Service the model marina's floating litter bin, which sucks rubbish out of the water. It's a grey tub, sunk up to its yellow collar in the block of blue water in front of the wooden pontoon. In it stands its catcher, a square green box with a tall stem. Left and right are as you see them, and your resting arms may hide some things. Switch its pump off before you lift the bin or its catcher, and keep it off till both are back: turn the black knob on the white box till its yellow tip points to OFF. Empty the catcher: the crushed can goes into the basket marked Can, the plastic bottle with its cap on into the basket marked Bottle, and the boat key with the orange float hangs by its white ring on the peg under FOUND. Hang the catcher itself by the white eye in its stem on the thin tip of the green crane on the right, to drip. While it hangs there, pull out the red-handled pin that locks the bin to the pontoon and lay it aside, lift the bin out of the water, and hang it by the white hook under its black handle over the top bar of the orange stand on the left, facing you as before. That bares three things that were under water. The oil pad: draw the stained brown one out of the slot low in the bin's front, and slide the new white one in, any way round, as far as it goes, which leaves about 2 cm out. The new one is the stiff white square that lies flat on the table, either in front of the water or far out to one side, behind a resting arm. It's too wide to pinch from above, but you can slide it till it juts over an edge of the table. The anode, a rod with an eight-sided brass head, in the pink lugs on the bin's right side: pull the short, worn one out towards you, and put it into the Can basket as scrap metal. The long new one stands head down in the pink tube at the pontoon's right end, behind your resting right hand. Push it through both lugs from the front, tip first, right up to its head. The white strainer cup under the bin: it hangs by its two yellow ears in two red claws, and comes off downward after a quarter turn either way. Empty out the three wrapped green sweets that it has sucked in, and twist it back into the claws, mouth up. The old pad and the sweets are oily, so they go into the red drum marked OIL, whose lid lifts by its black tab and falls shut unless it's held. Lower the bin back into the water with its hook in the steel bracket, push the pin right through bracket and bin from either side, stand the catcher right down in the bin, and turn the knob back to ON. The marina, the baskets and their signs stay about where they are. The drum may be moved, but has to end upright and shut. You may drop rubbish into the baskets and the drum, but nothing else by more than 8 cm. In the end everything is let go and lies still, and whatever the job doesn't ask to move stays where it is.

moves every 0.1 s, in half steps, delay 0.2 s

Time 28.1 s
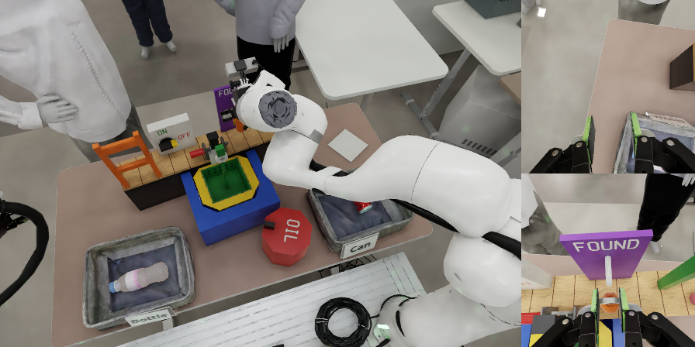C560 R486671402472572564592502538026e597621290 L363666313471585545584500555042e417625170

R493502517
R493498510
R491500516
R493502517
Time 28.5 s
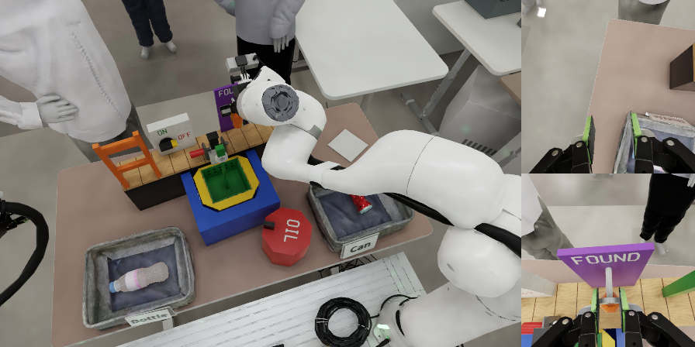C560 R484671406469571563592505539026e596622293 L363666313471585545584500555042e417625170

R494502513
R495502511
R495504511
R495504511
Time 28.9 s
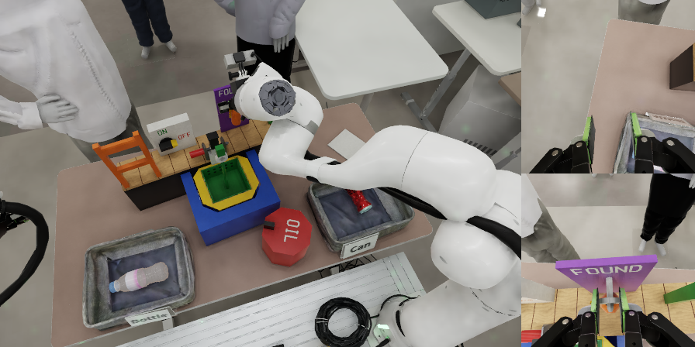C560 R482671409469571563592505539026e595623296 L363666313471585545584500555042e417625170

R498502506
hold
hold
hold
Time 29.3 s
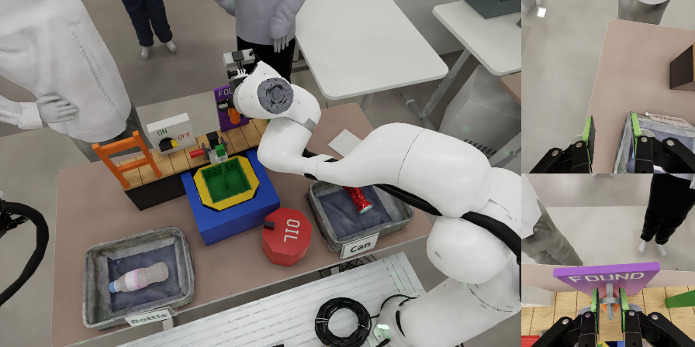C560 R482672411469571563592505539026e594624297 L363666313471585545584500555042e417625170

R501500498500500500519
R501498498500500500519
R501500498500500500519
R500500500500500500511
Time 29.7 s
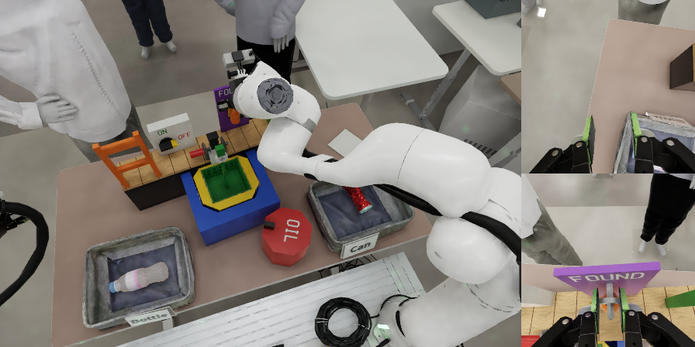C560 R482672411469571563592505539033e594624297 L363666313471585545584500555042e417625170

R506488487
R511474476
R517458455501502498500
R519454443501504498500
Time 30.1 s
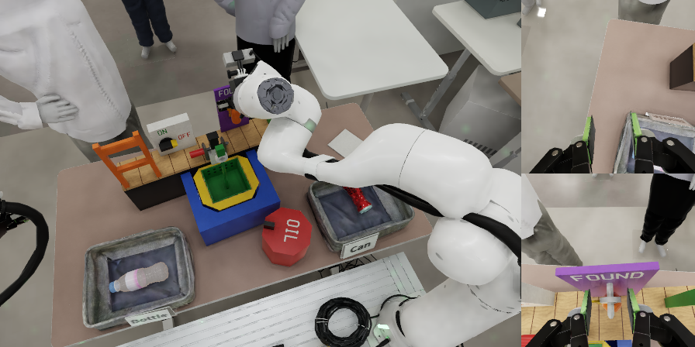C560 R483669409469571564592505539045e595623294 L363666313471585545584500555042e417625170

R505456426506516500500
R494460415511526499500
R483472408515524498500
R485478408513518500500
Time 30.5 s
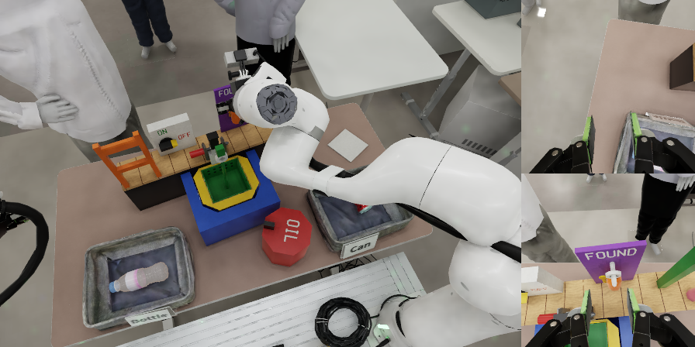C560 R484660397474569568595504532045e598620285 L363666313471585545584500555042e417625170

R488502413508504500500
R487520409506492500500
R489538411504482501500
R492546414504476501500
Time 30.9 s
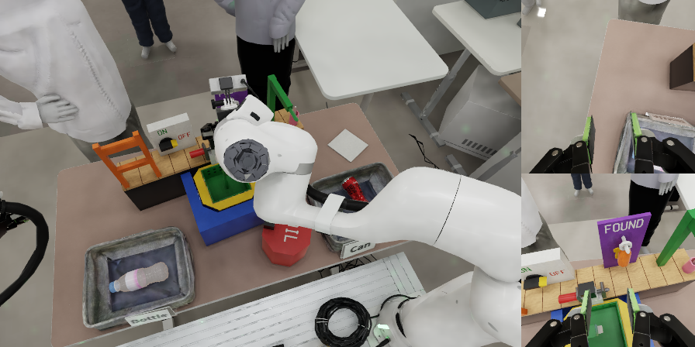C560 R480657377480563575597501525045e600618276 L363666313471585545584500555042e417625170

R493538438500482500500
R497524460500488500500
R496506484
R500506494
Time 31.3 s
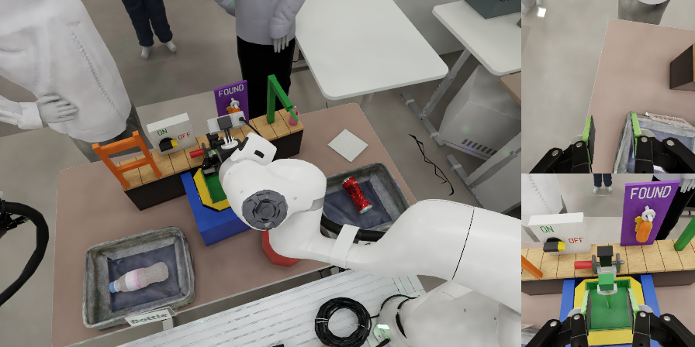C560 R478665360470561573592500538045e605617266 L363666313471585545584500555042e417625170

hold
hold
hold
R494514515
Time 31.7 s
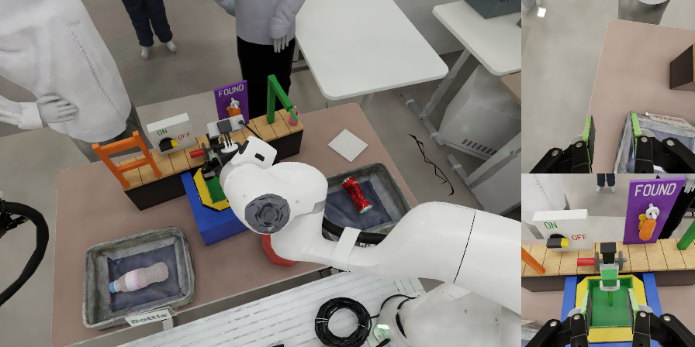C560 R478666360469561573592500539045e605617267 L363666313471585545584500555042e417625170

R488526528
R484528535
R486518527
R491510516
R492510512
